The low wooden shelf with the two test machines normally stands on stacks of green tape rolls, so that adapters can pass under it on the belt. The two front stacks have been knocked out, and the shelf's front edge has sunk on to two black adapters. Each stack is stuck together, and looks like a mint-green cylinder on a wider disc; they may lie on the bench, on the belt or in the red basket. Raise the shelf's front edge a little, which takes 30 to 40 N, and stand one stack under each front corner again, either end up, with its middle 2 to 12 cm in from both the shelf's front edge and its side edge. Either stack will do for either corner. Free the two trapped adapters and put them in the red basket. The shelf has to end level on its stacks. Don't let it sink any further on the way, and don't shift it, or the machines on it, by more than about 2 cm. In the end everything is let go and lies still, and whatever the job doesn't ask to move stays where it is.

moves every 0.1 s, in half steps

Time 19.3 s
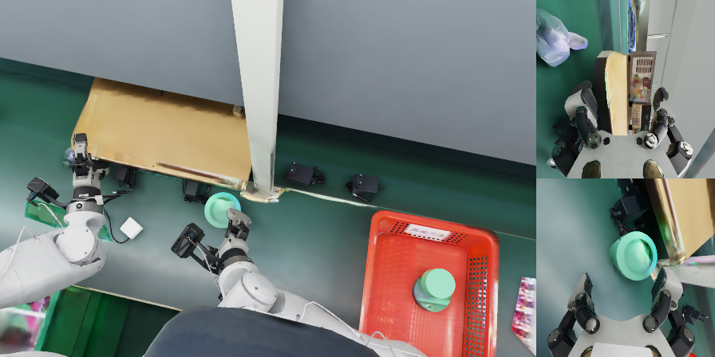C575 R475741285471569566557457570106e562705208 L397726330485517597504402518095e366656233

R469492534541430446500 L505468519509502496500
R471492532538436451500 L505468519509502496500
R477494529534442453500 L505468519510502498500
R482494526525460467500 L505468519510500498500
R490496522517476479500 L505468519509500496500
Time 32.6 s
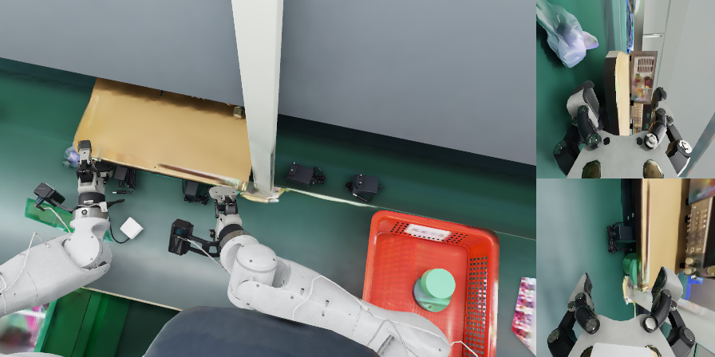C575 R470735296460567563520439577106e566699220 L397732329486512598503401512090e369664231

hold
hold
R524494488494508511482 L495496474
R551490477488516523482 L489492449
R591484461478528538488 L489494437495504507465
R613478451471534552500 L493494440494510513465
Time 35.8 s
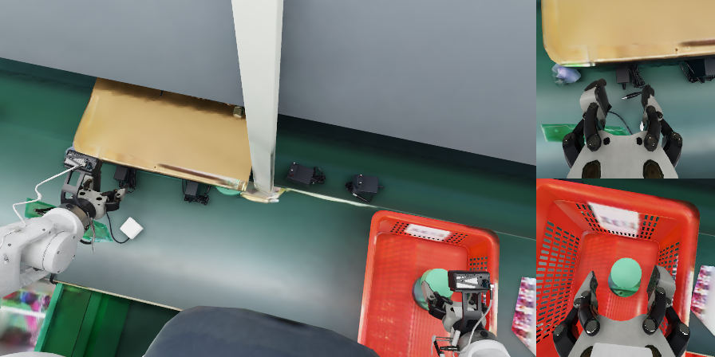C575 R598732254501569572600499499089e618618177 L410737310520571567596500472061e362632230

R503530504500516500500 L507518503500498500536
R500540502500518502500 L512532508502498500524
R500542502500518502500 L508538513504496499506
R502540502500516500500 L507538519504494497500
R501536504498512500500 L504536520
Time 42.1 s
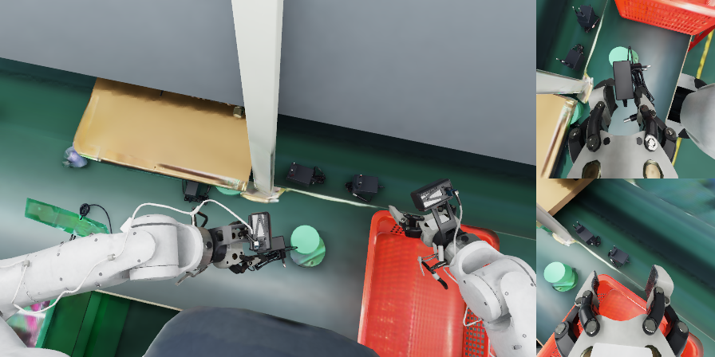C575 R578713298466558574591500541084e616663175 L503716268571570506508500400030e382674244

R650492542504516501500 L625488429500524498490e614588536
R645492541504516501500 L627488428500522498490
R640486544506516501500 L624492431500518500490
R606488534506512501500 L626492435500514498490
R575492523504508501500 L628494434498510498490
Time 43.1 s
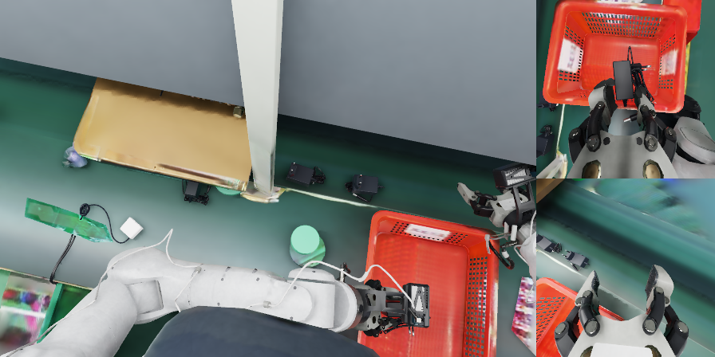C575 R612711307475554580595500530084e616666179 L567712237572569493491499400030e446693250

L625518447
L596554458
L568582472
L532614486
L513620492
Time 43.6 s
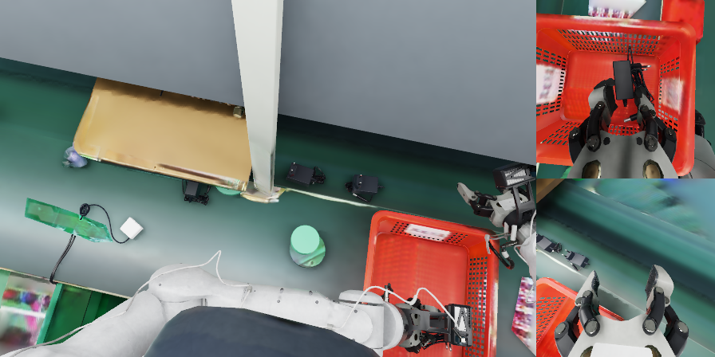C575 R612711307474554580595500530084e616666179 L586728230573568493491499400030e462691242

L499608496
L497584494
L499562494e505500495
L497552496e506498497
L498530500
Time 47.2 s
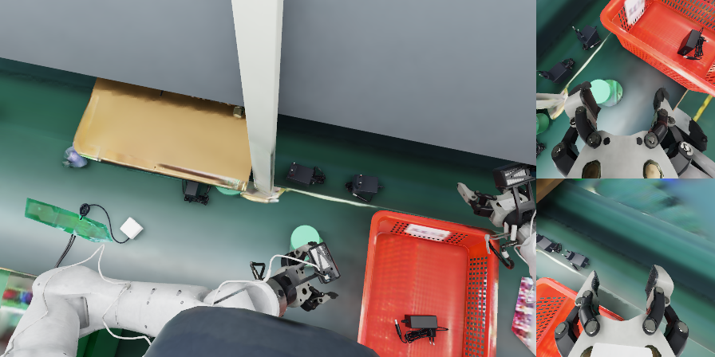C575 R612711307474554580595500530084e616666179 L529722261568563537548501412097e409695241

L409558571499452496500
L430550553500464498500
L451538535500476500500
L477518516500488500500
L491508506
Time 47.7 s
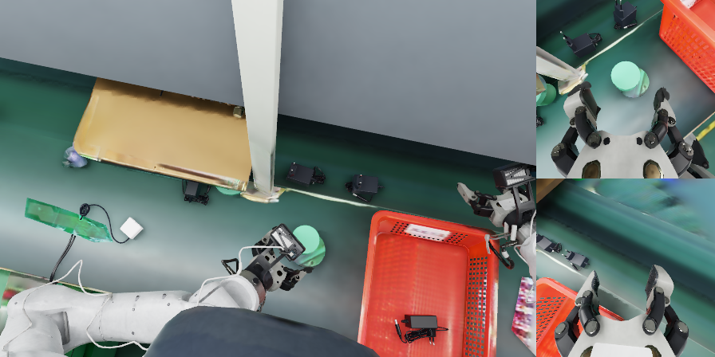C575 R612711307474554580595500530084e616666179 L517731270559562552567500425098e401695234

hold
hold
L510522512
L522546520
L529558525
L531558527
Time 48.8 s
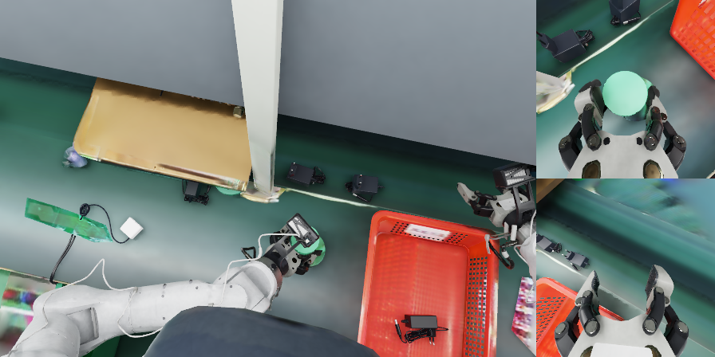C575 R612711307474554580595500530084e616666179 L525744278559562552567500426071e410698234

L500498502500500500480
L500500500500500500480
L500498500502500500480
L492470503
L482444503
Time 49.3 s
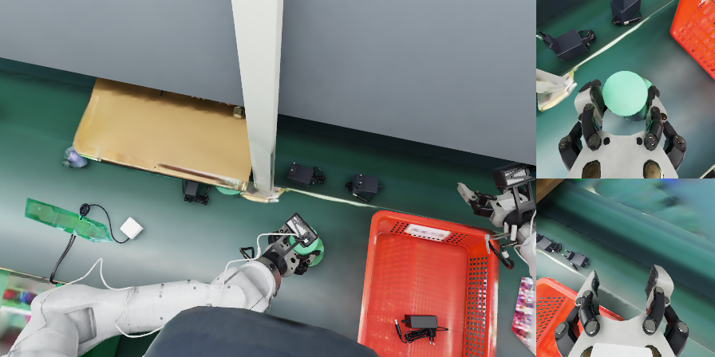C575 R612711307474554580595500530084e616666179 L524742278558562552567500426071e408697234

L470414514
L457402520
L422426528502492498490e434470494
L395456535502486498490e414464473
L370488535498482500490
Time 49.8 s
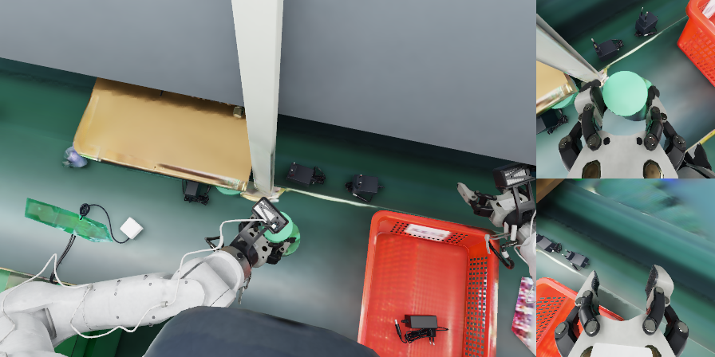C575 R612711307474554580595500530084e616666179 L505726284555562556571499430071e393689234

L362494537500480500490
L356498538502480500490
L356502538500480502490
L356502538500480502490
L359498539500480502490
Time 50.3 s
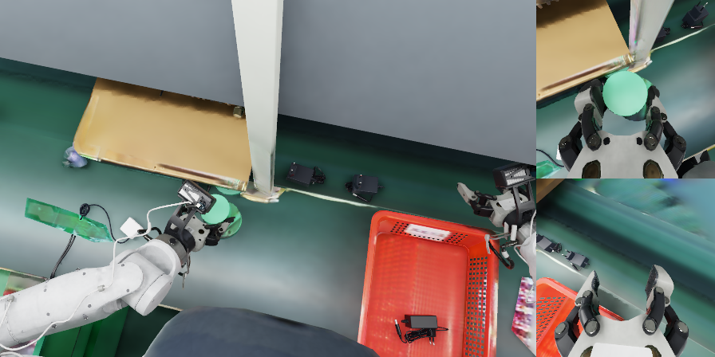C575 R612711307474554580595500530084e616666179 L471726293545561565583498444071e371668226

L356500538501482504490
L358500537503482504490
L356504538501482504490
L356504536501482504490
L354502538501482504490
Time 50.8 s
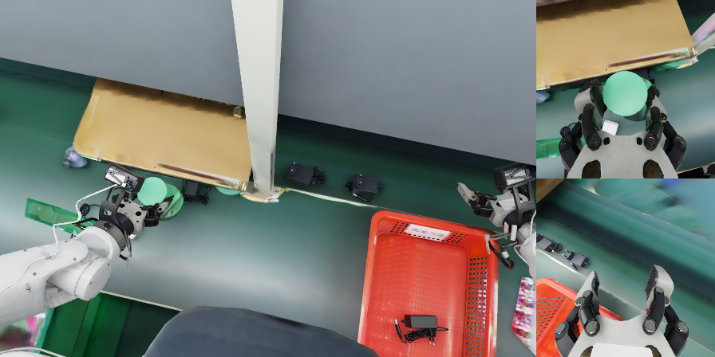C575 R612711307474554580595500530084e616666179 L436725303534560572591497459071e362636229

L356506536499484506490
L356506536499484506490
L356504538501482504490e523436526
L384520535503484504490e505488507
L414542528501488504490
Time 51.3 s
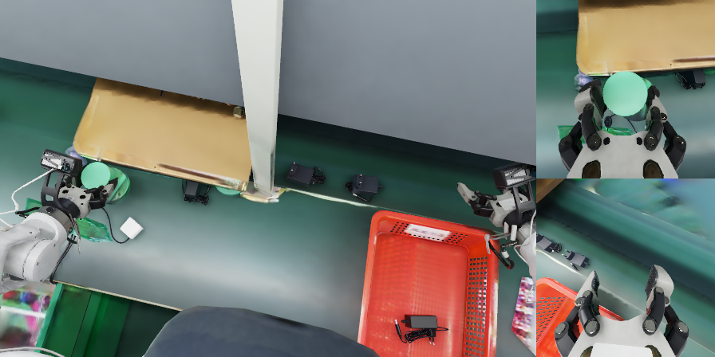C575 R612711307474554580595500530084e616666179 L404728312522561576596499473071e366619237

L450564515498490500490
L471568517500490502490
L484562511500492500490
L488550510502492498490
L492526510
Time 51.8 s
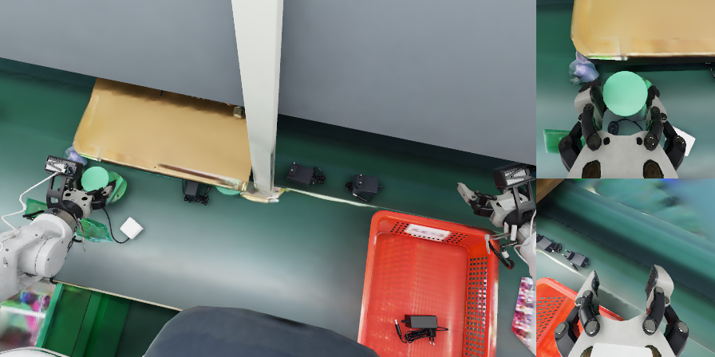C575 R612711307474554580595500530084e616666179 L398743314517562576598500478071e361639227

L497506509
L499494508
L501496504
L501496504
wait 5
L500500500500500500514
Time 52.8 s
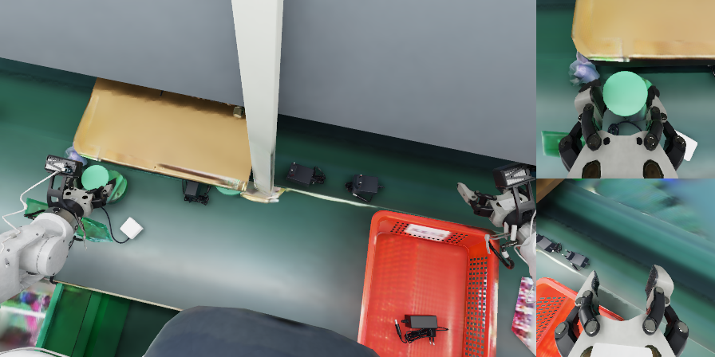C575 R612711307474554580595500530084e616666179 L398743315517561577598500479071e361641226

L500500500500500500510
L500500500500500500508
hold
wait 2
L493500471501506508500
L488500443502512514500
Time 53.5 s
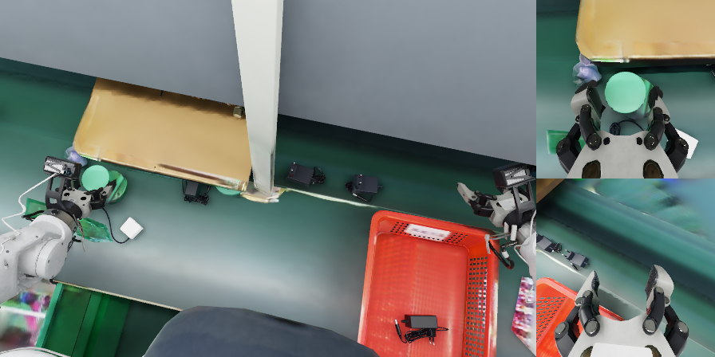C575 R612711307474554580595500530084e616666179 L397742313517560578597503477080e361638227

L485506426502516520500
L485506428502518522500
L495500458510530533500
L500496488518540544500
L501490508526550556500
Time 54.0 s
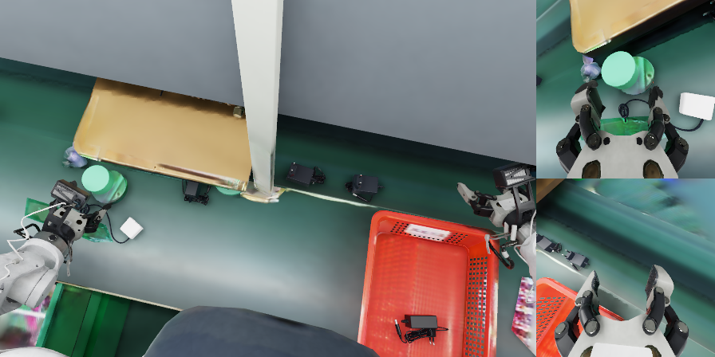C575 R612711307474554580595500530084e616666179 L396741303520557580585529457080e362631232

L501486516534560565500
L499484518536562565500
L495486517534558563500
L495490515528544552500
L494492513521534539500
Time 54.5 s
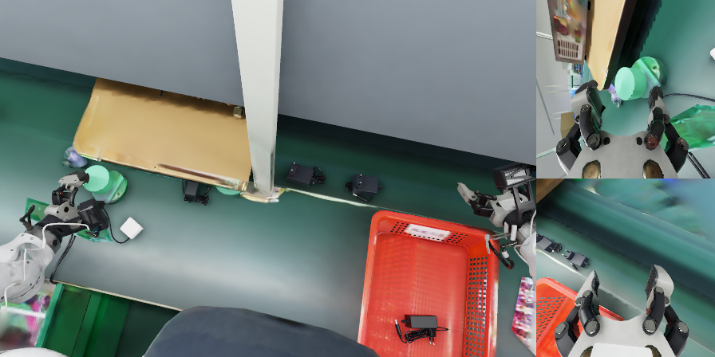C575 R612711307474554580595500530084e616666179 L398737308535547581522580444080e362633231

L497496515510518521500
L497500519504506509500
L504500522
L502498524
L503498526
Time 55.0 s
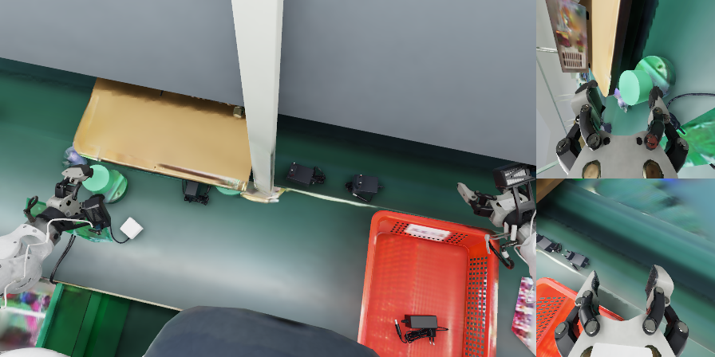C575 R612711307474554580595500530084e616666179 L399737312537548580513582445080e361636229

L501498526
L502496532
L505496538
L506496546
L505496548
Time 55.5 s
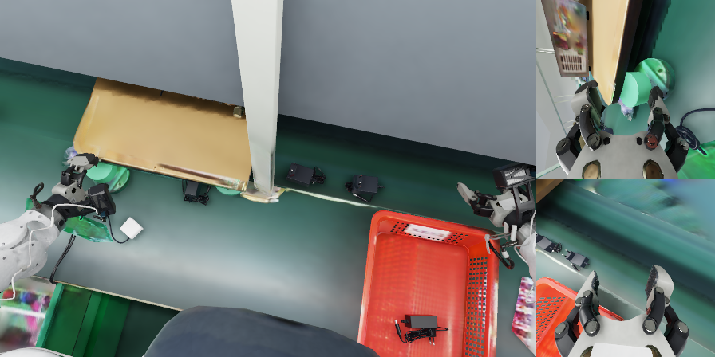C575 R612711307474554580595500530084e616666179 L401737319537548579512582444080e361643224

L505492552
L507492552
L506496548
L506498546
L506498544
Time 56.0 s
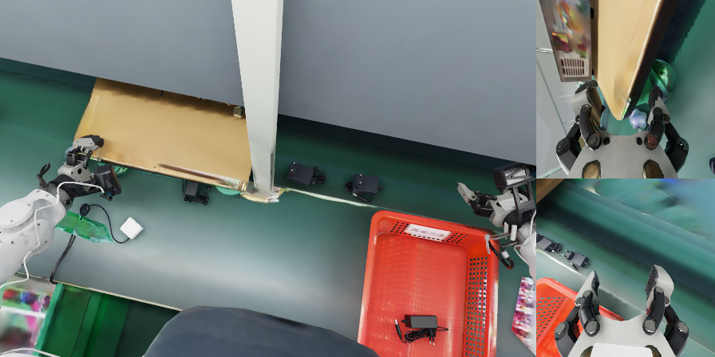C575 R612711307474554580595500530084e616666179 L403737331537548580513582445080e363652223

L505496542
L493496497
L479496453500498498500
L470494412481488483500
L473490405470480471500
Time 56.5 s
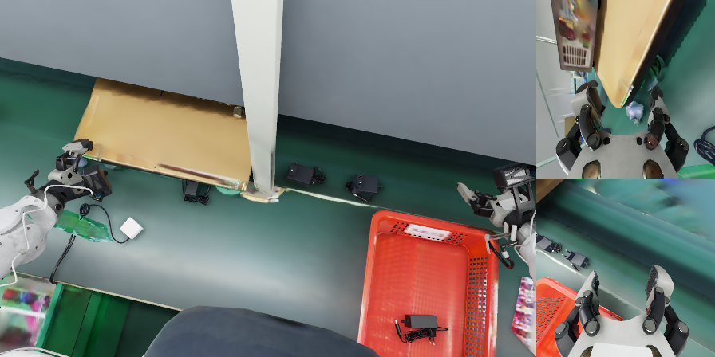C575 R612711307474554580595500530084e616666179 L398733324535548581526578443080e362642226

L487496429476488482500
L491506437475490486500
L485498440474484480500
L489496463484492491500
L495500485
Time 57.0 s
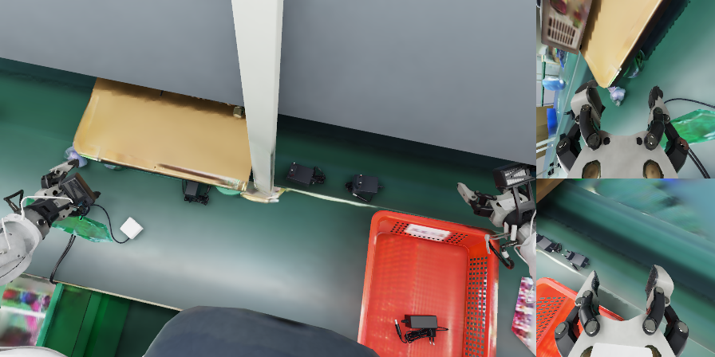C575 R612711307474554580595500530084e616666179 L396731312534556575542562434080e366621240

hold
hold
hold
hold
L525500493495492493475
L549500487489482486475
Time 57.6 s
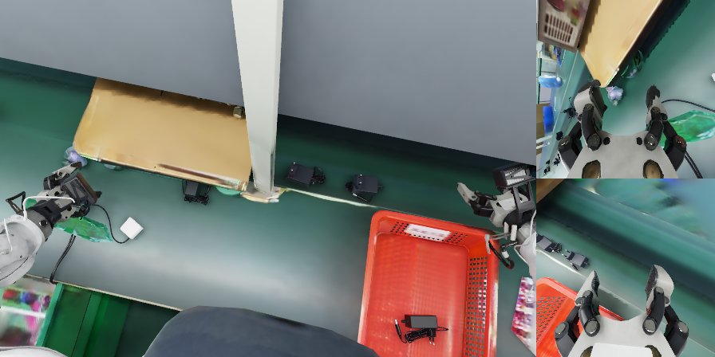C575 R612711307474554580595500530084e616666179 L398732311532558575547559435065e366622239

L587498476483472475484
L613496472480462467500
L632498468477460463500
L635498470477460461500
L634502474477460461500
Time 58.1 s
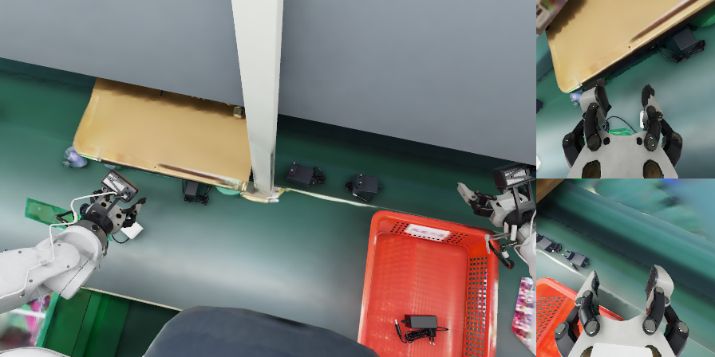C575 R612711307474554580595500530084e616666179 L422733304524565572577533445056e362633231

L633504480477458463500
L631506493482462465500
L629510495484468468500
L595510497488476478500
L567508498493484483500
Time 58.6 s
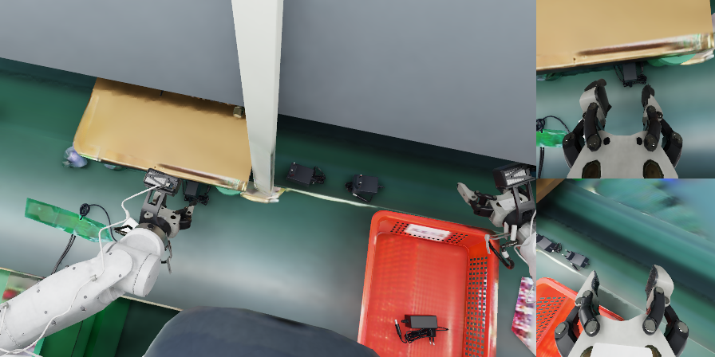C575 R612711307474554580595500530084e616666179 L452737300520571567595502470056e372674218

L527504501497492492500e527538491
L508504501e512518490
hold
hold
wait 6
L503520506502498500500
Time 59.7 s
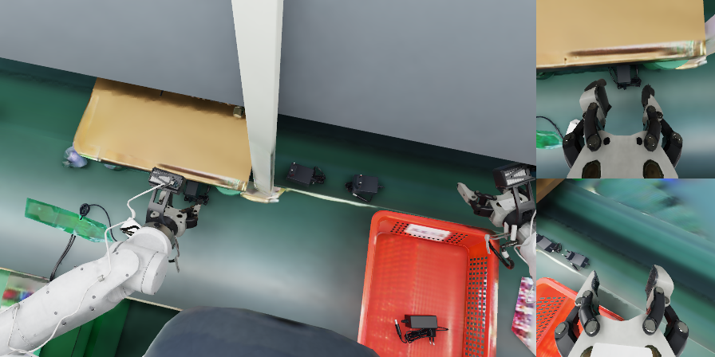C575 R612711307474554580595500530084e616666179 L454738301519572567596500473056e376679217

L506540513502496500500
L507548519502496500500
L507540527e533536492
L505528528e530530495
L501520526500496500500
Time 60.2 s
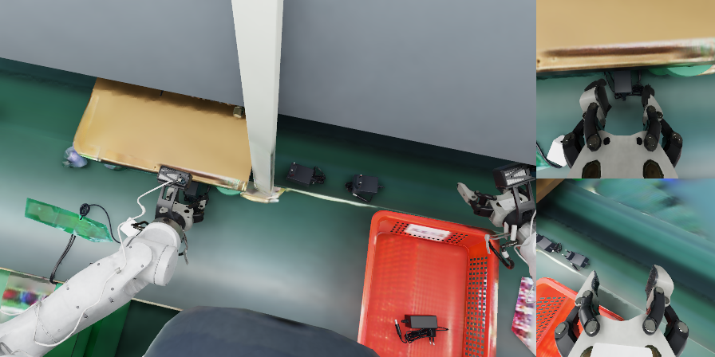C575 R612711307474554580595500530084e616666179 L455747306518571568597500475056e382686215

L499508518500498500460
L501502508500500500460
L502500502500500500466
L500498502500500500480
L500498500500500500480
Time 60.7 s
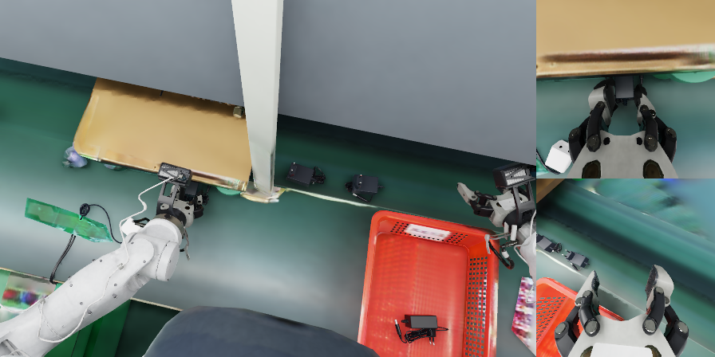C575 R612711307474554580595500530084e616666179 L455748307517571568597500475030e383686215

L500498500500500500480
L496496478500502500490
L492494455500506500490
L489494437500508498490
L488494433500510500490
L506478434500526500490
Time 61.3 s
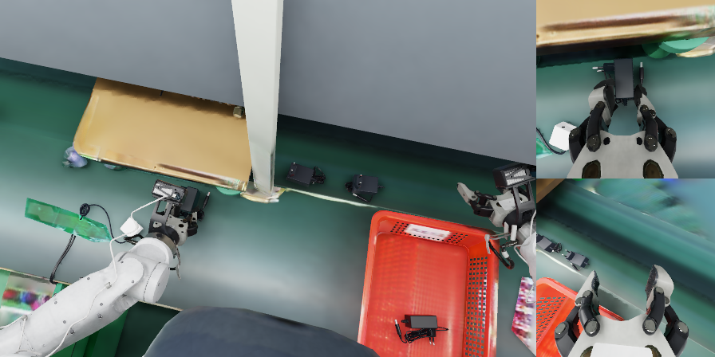C575 R612711307474554580595500530084e616666179 L454746295523571567595500467030e377680211

L526462439500540500490
L550440448500556500490
L570428451500568500490
L590428459502566500490
L603434463504558499490
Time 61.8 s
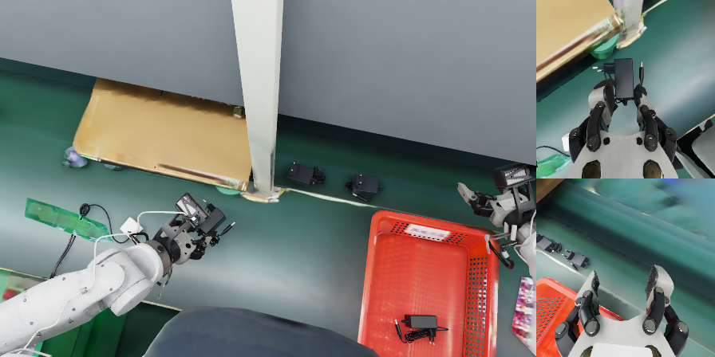C575 R612711307474554580595500530084e616666179 L470732282553572546566499425030e370669218

L621446462504550497490
L630452465502544498490
L636454464502542498490
L636452468503540495490
L636456466501538496490
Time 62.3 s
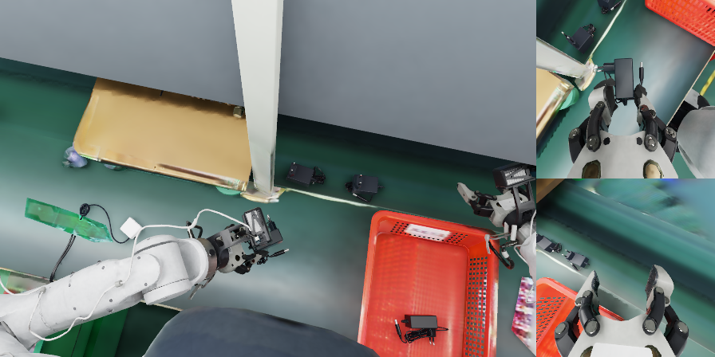C575 R612711307474554580595500530084e616666179 L502722271566571522533499406030e387685230

L634460466502538498490
L636464466502534498490
L636466466502530498490
L638474463502522498490
L638478463502516498490
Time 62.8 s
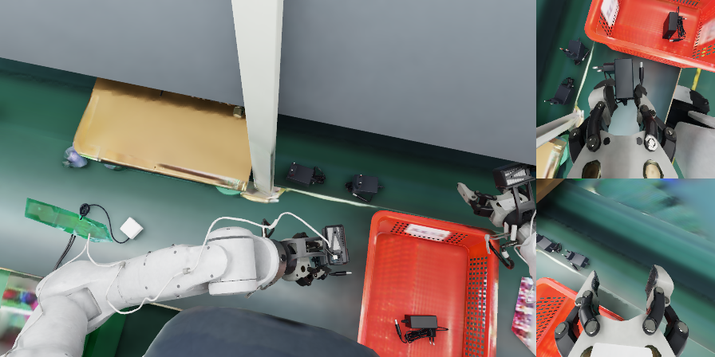C575 R612711307474554580595500530084e616666179 L535715262571571506509499400030e417695244

L636486464500510500490
L636490466
L636494466
L636494466e624472510
L634502466e619464505
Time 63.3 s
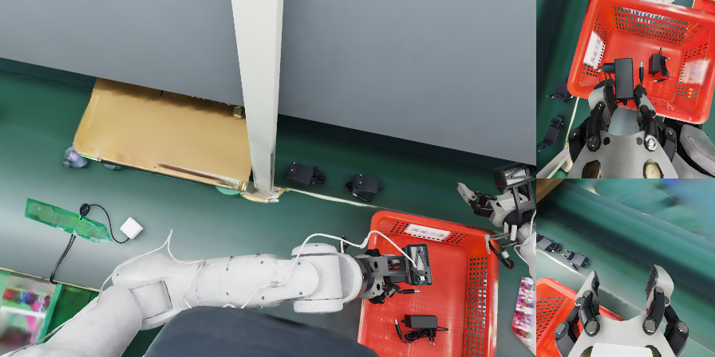C575 R612711307474554580595500530084e616666179 L569713254571570503506499400030e449693247

L631512469
L603546473
L576574480
L539606491
L519616493e514498489
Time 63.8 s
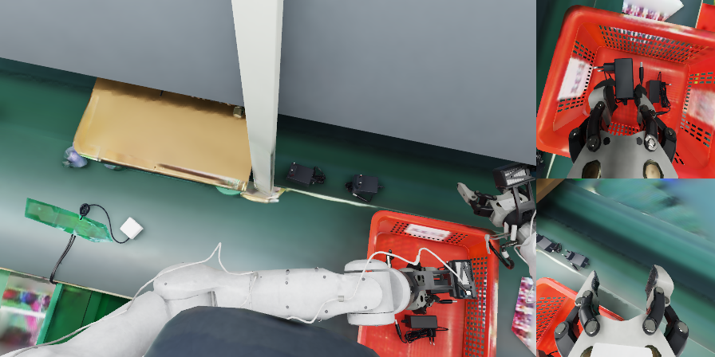C575 R612711307474554580595500530084e616666179 L590728249572570503505499400030e466688243

L503604495e505498495
L500580500
L502554498
L499548496
L501526496
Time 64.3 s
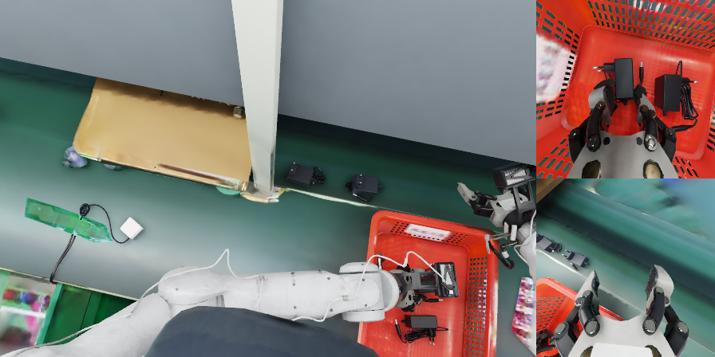C575 R612711307474554580595500530084e616666179 L590744249571571504506499400030e467688241

L501510496
L503498495
L501500496
hold
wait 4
L500498500500502500526
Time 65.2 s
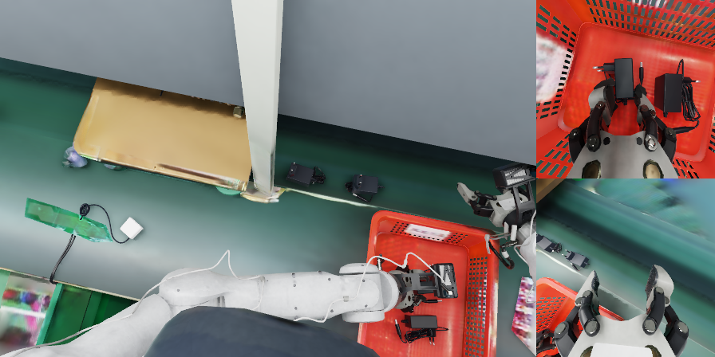C575 R612711307474554580595500530084e616666179 L590746249571571503505499400032e468688241

L500498500500502500526
L500498502500500500521
L500500502500500500505
hold
hold
hold
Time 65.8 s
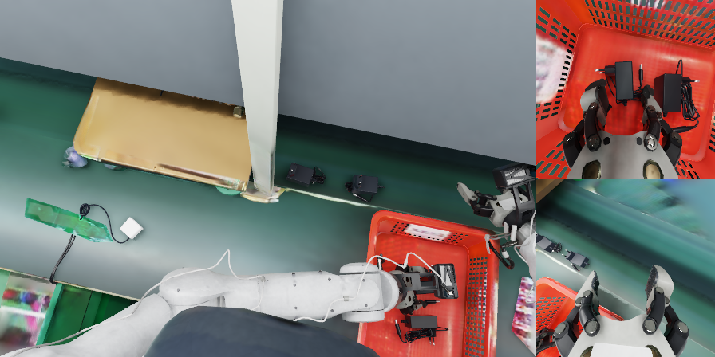C575 R612711307474554580595500530084e616666179 L590746249571571503505499400055e468688241

L494470501500500500535
L488438500500500500535
L480402504502498498523
L474388503500498498506
L449392511499498496531
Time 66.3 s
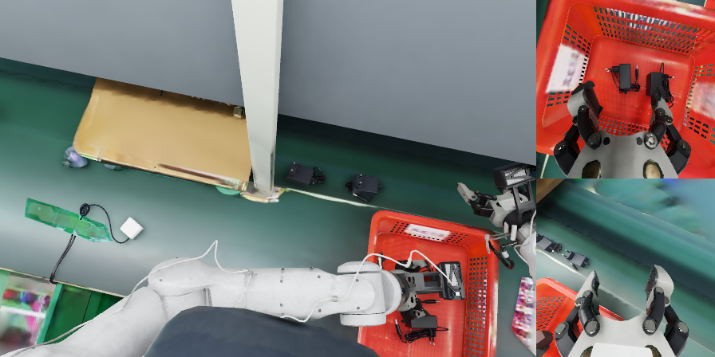C575 R612711307474554580595500530084e616666179 L585727249570571503505499400094e460689246

L427404521501496494530e429504547
L391438538501492494520e396514543
L370460544503490493505
L360480545501488496500
L365484540501488496500
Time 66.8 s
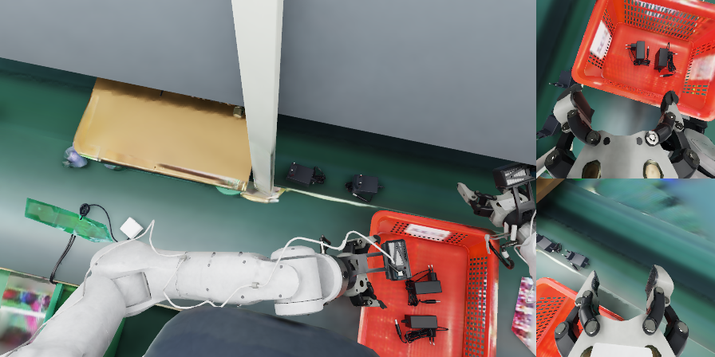C575 R612711307474554580595500530084e616666179 L556715258573568510513500401119e436692253

L398488530499490496500
L428492519499494496500
L467494508
L488500502
hold
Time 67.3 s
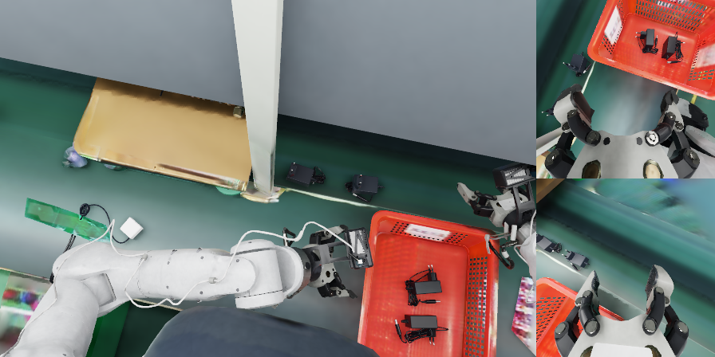C575 R612711307474554580595500530084e616666179 L544713262574566513517500401119e421692252

hold
hold
hold
hold
hold
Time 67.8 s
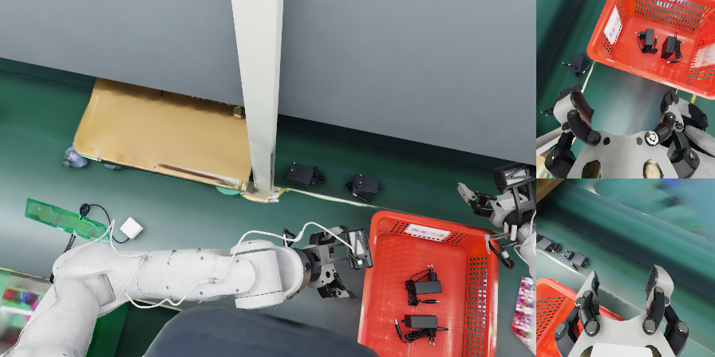C575 R612711307474554580595500530084e616666179 L544713262574566512517499401119e421692252

hold
hold
hold
hold
hold
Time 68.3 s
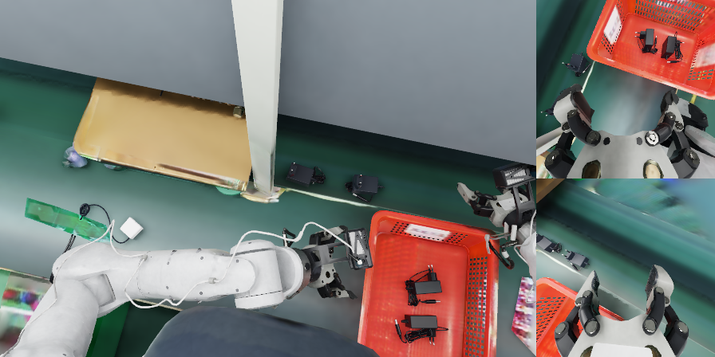C575 R612711307474554580595500530084e616666179 L544713262574566512517499401119e421692252

done
